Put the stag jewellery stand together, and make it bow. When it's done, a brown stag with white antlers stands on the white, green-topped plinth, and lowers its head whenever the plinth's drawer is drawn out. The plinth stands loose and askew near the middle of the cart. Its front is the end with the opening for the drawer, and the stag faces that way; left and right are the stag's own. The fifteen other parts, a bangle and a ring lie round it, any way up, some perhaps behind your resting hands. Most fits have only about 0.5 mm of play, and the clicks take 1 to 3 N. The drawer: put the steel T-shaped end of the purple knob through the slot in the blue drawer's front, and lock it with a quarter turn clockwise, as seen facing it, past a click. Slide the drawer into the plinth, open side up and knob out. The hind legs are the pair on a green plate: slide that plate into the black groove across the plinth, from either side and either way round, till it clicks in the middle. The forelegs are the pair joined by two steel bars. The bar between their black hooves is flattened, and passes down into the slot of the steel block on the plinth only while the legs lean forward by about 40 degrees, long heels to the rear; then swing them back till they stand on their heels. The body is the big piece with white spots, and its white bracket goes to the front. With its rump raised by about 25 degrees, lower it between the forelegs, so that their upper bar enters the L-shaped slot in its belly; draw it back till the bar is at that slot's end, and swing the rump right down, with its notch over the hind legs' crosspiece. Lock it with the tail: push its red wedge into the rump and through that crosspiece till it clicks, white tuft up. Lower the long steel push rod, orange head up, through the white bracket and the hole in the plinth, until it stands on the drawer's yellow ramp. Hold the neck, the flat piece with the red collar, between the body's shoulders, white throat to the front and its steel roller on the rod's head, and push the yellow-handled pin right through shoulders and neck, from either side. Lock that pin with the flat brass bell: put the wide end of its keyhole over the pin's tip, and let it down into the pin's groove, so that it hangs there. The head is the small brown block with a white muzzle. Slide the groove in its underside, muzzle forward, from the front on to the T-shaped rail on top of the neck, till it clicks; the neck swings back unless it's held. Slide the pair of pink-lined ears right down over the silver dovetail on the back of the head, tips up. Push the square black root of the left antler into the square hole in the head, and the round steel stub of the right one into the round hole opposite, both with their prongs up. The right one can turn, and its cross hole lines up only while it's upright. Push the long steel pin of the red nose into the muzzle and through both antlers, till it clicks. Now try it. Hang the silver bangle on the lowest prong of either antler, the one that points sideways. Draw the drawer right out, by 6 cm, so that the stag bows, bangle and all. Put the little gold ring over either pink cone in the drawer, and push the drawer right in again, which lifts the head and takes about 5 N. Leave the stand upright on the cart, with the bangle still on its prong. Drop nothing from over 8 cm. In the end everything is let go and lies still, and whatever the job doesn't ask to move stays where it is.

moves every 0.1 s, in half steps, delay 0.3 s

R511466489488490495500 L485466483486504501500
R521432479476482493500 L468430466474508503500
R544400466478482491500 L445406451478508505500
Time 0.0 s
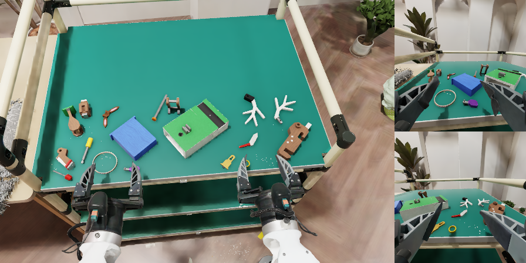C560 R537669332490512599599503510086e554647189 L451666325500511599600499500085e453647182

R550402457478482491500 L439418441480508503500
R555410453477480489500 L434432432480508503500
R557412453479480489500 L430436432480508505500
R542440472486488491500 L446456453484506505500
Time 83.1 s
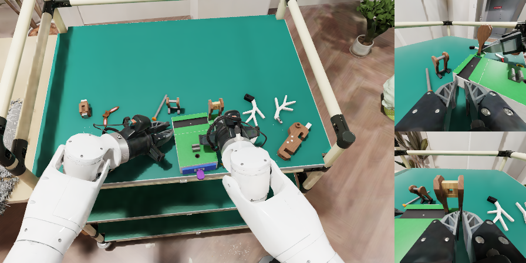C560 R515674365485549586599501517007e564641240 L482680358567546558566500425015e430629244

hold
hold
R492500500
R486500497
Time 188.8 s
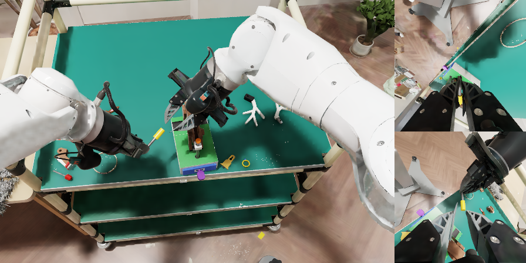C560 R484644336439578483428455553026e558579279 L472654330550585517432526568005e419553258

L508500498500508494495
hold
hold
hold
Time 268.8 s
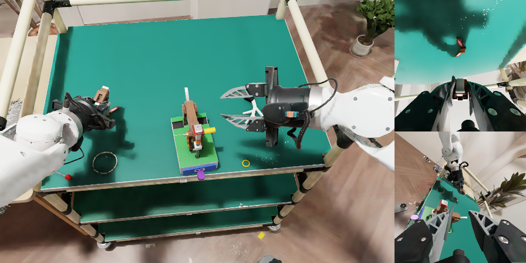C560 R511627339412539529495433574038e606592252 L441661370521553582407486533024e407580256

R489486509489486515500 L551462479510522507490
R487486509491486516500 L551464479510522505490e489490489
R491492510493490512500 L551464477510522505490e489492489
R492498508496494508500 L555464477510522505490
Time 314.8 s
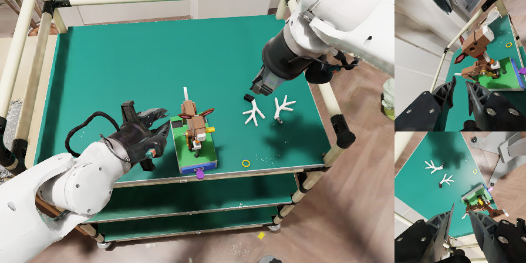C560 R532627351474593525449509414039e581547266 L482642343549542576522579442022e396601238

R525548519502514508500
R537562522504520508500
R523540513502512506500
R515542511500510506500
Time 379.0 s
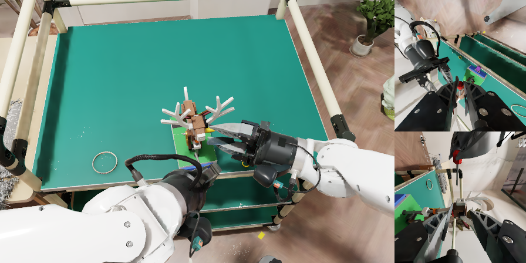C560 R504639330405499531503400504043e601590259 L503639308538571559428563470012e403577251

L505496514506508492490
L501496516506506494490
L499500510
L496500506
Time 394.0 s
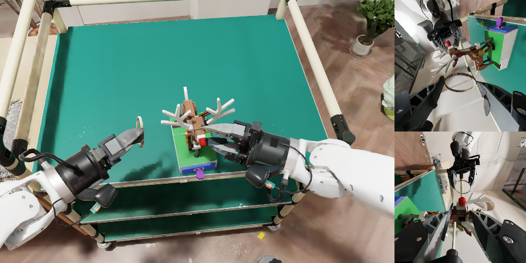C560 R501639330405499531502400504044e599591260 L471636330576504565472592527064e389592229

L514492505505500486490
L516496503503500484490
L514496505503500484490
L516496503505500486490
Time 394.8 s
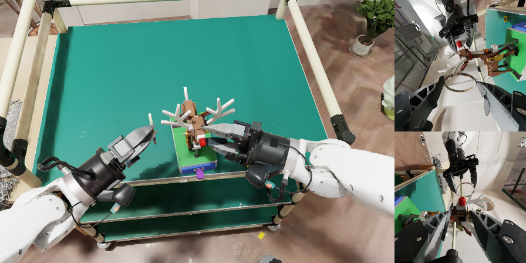C560 R501639330405499531502400504044e599591260 L477634331575485565491594532064e393599234

L500496502
hold
hold
hold
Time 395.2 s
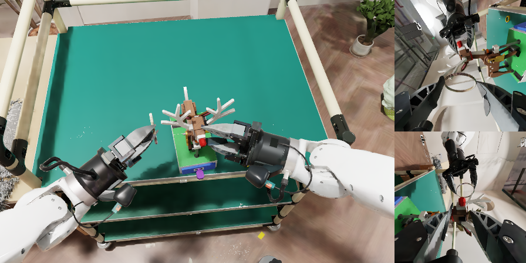C560 R501639330405499531502400504044e599591260 L477634331575484565492594532064e394600235

hold
L518502501502502500490
L534504504504502502490
L538504502504502502490
L520504501
L514508501
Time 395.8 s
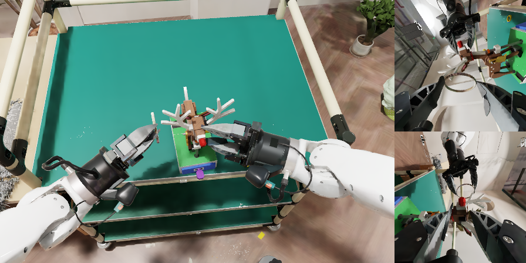C560 R501639330405499531502400504044e599591260 L479634331575483564492594533064e395601236

L514510503
L516510503
L514508503
L512510503
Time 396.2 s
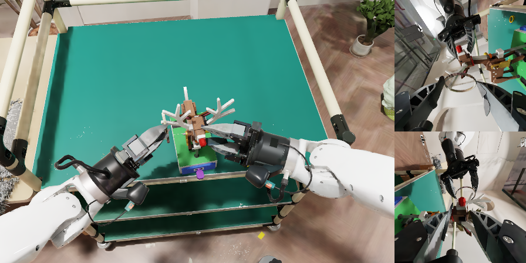C560 R501639330405499531502400504044e599591260 L484635332575483564492594534064e397602238

L512510503
L510512501
L506508500
L502504500
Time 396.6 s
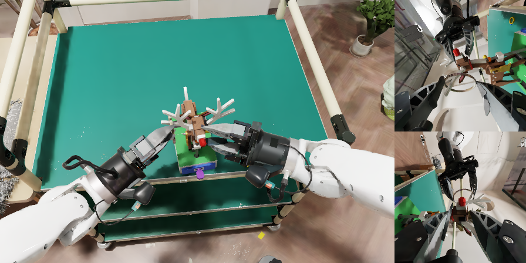C560 R501639330405499531502400504044e599591260 L486637332575483564492594534064e398604239

hold
hold
hold
L500500498502500500514
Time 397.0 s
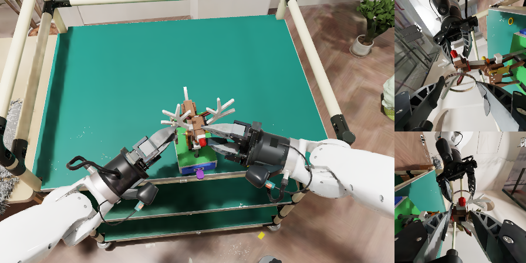C560 R501639330405499531502400504044e599591260 L487638333575483564492594534064e399604240

L500500498502500500513
L500502500500500500510
hold
hold
hold
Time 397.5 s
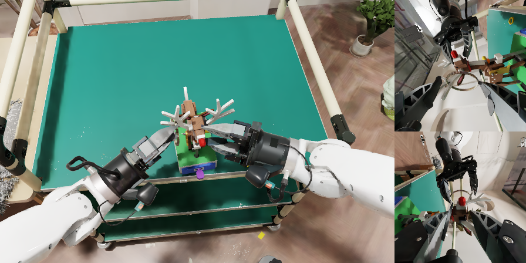C560 R501639330405499531502400504044e599591260 L487638332575483563492593535075e399604240

R509494488490508507500 L489490485492500496500
R517488475479518515500 L476478471484498493500
R518494465475520517493 L474462469475496489500
R514500463473520517493 L482450471469494484500
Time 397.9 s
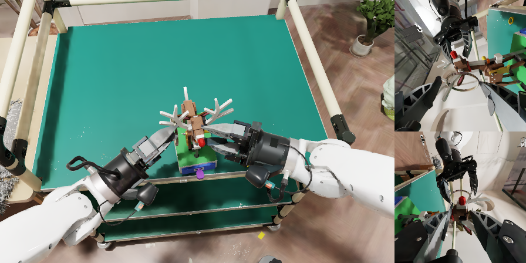C560 R501639330405499532503400505044e600591259 L487637332575483564493594534075e399604239

R512508463473520517500 L489448473469494482490
R512512463473520519500 L491456477469496484490
R510516464473520519500 L491468483469496484486
R510520464473520517500 L491472487471496484490
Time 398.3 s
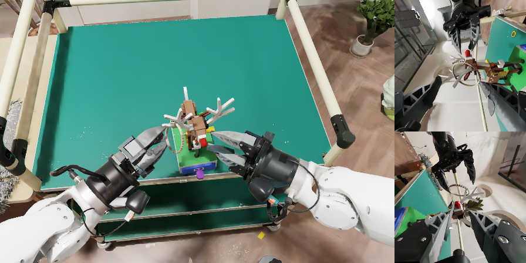C560 R505637325412495547517403520037e607591252 L483632326572490569500599514073e392598232

R508526466473520517500 L493482490469496482486
R508530468473520517500 L494486496469494482490
R506534468473520517500 L496498500469494484485
R506534470473522517500 L496502502469496484490
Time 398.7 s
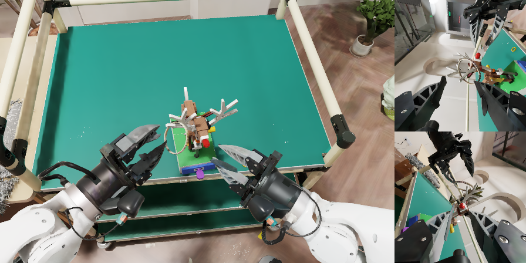C560 R508640319422494562533412534037e610593247 L481627323569500573512599489055e387594225

R504538472473522517493 L496508508469496484486
R497538474473520519493e494534492 L497512512469494484490
R497540478473520519500e490536493 L501520514469494484485e504512504
R497540480473520517500 L503526516469496484490e508516508
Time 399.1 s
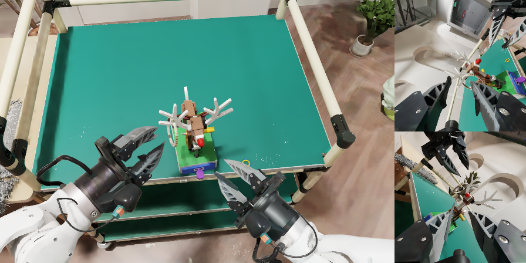C560 R510647314434498575550424542036e610597245 L480629323566510574525591466037e386592223

R495540484473520517500 L501536520467494484486
R493540486475520519500 L501536524469494484490
R493540490475520519500 L505542526469496484483
R490540493473520517500 L506546530467496484487
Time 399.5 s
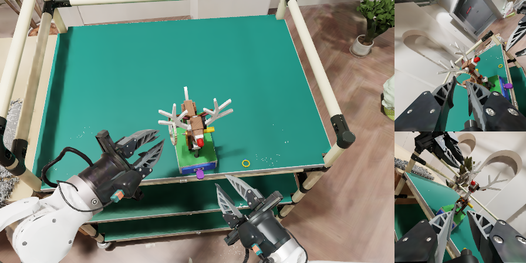C560 R511655310446506584565440546031e608603244 L480634326565520573536576447019e387594225

R490538499475520517500 L508548532467494484500
R486536501475520519500 L508550534469494484500
R488536507475522519500 L510556535467494484500
R485532511475522517500 L510556539467494484500
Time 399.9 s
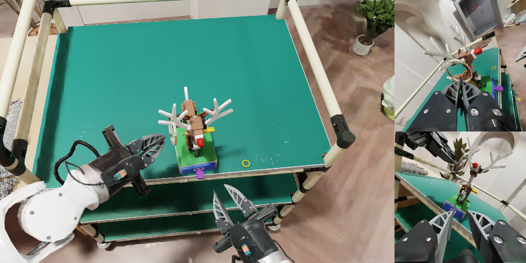C560 R510663309458517589579458545031e604610246 L481644331566530569546556432000e390597230

R485530517475522517500e472534500 L512556541469494484500
R485526521477520517500e472532498 L512556541471494486500e540536532
R491516514487514511500 L509536527480496491500e529528520
R489510515489510509500 L507528522484496491500
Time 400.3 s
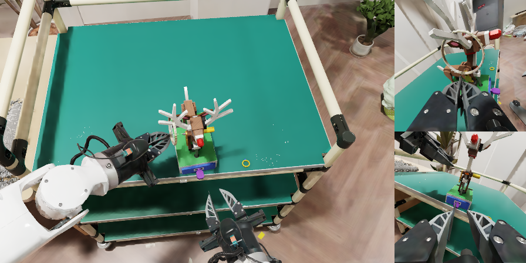C560 R508671311470530591590476538031e598616248 L484655338567539563555532423000e396601237

R489514515485512509500 L507530522482498491500
R489506519489512509500 L509530523482498493500
R491508516492508508500 L505524520486496495500
R497506510494506504500 L503512514494498496500
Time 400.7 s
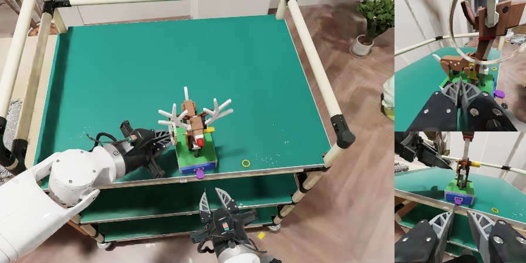C560 R506675313477539589595488530031e594620248 L486663343569543558558515420000e402606242

R495504510494506504500 L503506510496498496500
R491504514492508506500 L504508508494498498500
R491504516492508506500 L504508508494500498500
R493502516494506506500 L501506510496500498500
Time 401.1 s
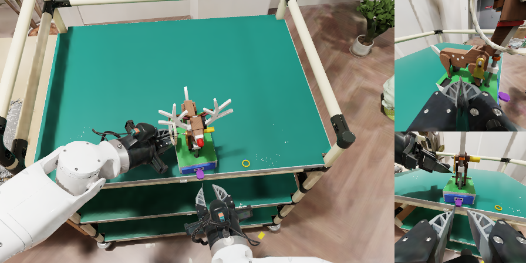C560 R505676316480543588597494525031e591621249 L487668346569545556560507420000e407609246

R495504514494506506500 L501504510496498498500
R493504516494506506500 L503504510496498496500
R493500512496506504500 L504502508
R498498508 L500500504
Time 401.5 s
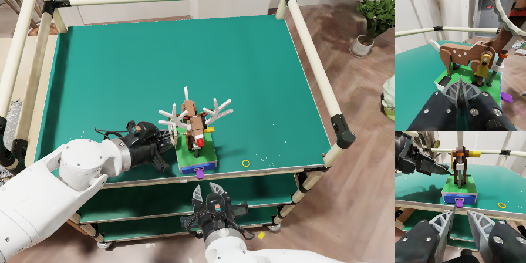C560 R503678318482548586598499521031e589622250 L487671347570547554560503420000e409610247

R498498504e498506494
Re500506492
hold
hold
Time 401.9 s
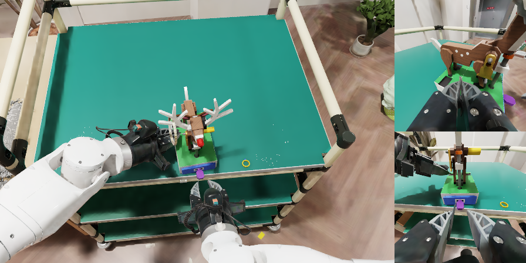C560 R502678320484550585598501518031e587623251 L488671349570547554561501421000e410610248

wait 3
R497508510 L500508500498502500500
R497512518 L500516500
R497512520 L502516502
R499506514 L504514498
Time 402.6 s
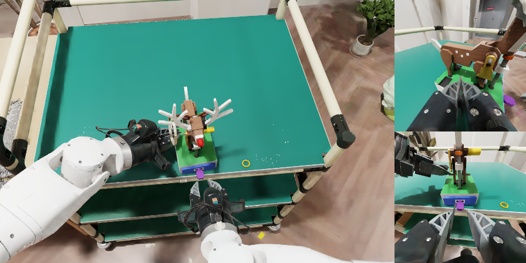C560 R502678321484550585598502518031e587624250 L488671349570546554560500420000e410610248

R499504512 L502510498
R499506514 L500510498
R497506516 L502512498
R497504514 L502510498
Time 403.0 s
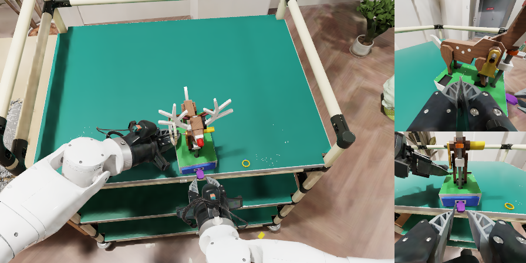C560 R501680323484550585598501518031e585624251 L488673349571546553560500420000e411611248

R499502510 L502512498
R499502510 L502512498
R500500508500500502470 L502512498
R500498504500500502470 L502508498
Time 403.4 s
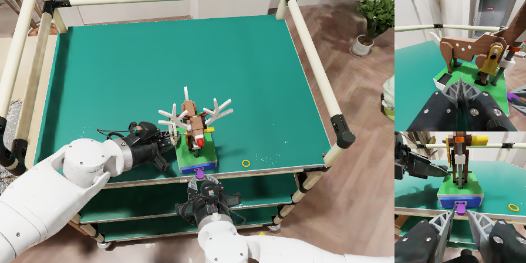C560 R501682326484550585598501518031e584625251 L488674349571546553560500420000e412611249

R502498502500502500483 L500506496
R502498502500502500483 L500506496
R502498502500500500483 L500506496
L500506496
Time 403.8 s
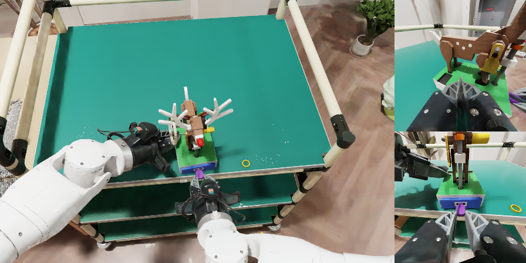C560 R501682326484550585598502518018e584625252 L488675349571546553560500420000e413612249

L500506498
L500506498
L500506498
L500506498
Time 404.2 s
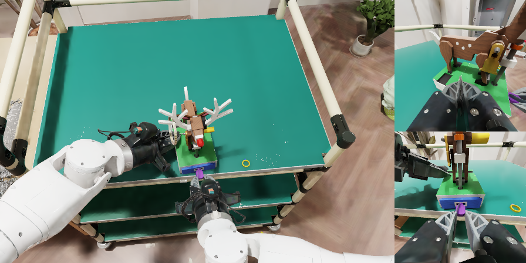C560 R501682326484550585598502518018e584625251 L488675349571546553560500420000e413612249

L500506498
L500506498
L500506498
L500506498
L500506498
L500506498
L500506498
L500506498
R503500488 L500506498
R503500474 L500506498
R502504464 L498506498
R498504460500500502490 L494506500
R498504460 L496506500
R496504458 L496506500
R494504470 L494504500
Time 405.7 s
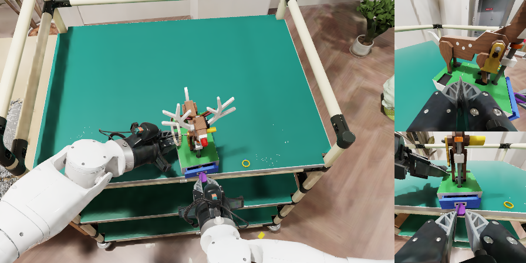C560 R503682323485550586599501516018e585625250 L489675349571546553560500420000e413612249

R494504472 L494504500
R496506472 L494506500
R496506470 L494504502
R493506476 L492504502
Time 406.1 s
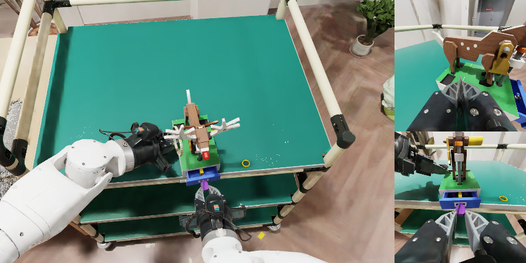C560 R504682318486549586599501516018e587626249 L489675349571546553559500420000e413612249

R493506478e501512484 L492504502
R493506476e503512482 L492506502
R493506474 L492506502
R495506476 L492504502
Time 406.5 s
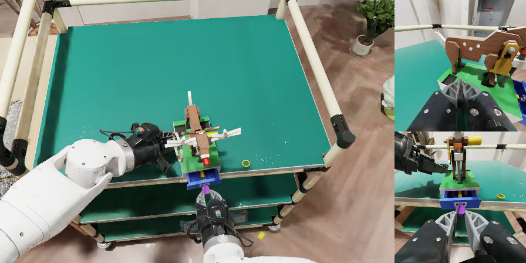C560 R504682316486549586599501516018e587626247 L489675349572546553559500419000e413612249

R495506478 L492504502
R495506480 L492506502
R493506484 L492504502
R493506486 L492504502
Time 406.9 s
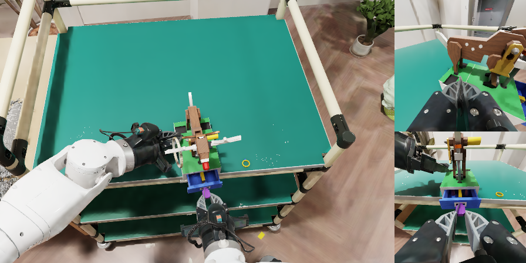C560 R505682313486549586599502516018e588627245 L489675349572546553559500419000e413612249

R493506486 L492506502
R493506486 L492506502
R493506486 L492504502
R491506487 L492504502
R491506487 L492506502
R493506488 L492506502
R493506488 L492504502
R493506488 L492504502
R493506488 L492506502
R493506488 L492506502
R494506492500498500490 L492504502
R498504498 L492504502
R500504502502498500490 L492506502
R500504496 L492504502
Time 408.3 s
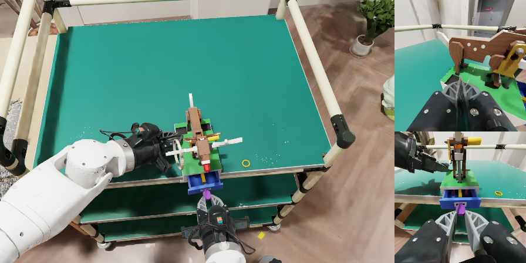C560 R505682313486549586599501516018e589627245 L489675349572546553559500419000e413612249

R500504492 L492504502
R501504488 L492504502
R499504484 L492506502
R497504484e501510486 L492506502
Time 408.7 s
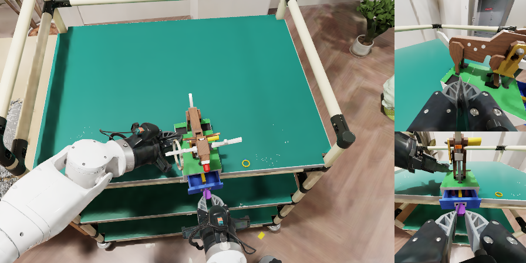C560 R505682313485548587599501517018e589627245 L489675349572546553559500419000e413612249

R493504486e499510488 L492506502
R493506490 L492504502
R493506490 L492504502
R493504490 L492506502
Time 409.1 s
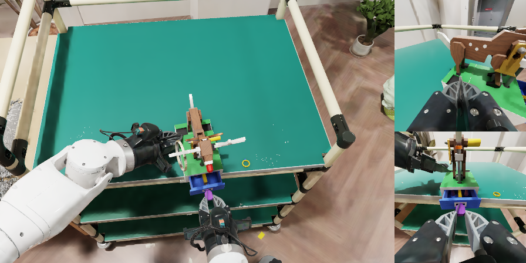C560 R506682312486547587599500516018e589627244 L489675349572546553559500419000e413612249

R495504490 L492506502
R494504494 L492504502
R496504494 L492504502
R496504494 L492504502
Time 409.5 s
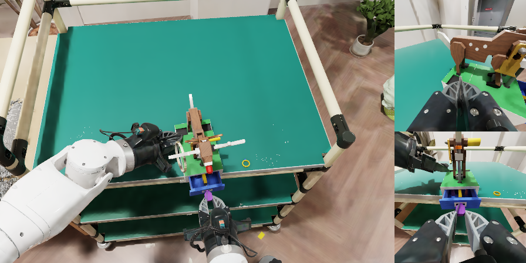C560 R506682312485547587599501516018e589628243 L489675349572546553559500419000e413612249

R496504496 L492504502
R496502496 L492504502
L492504502
L494504502
L494504502
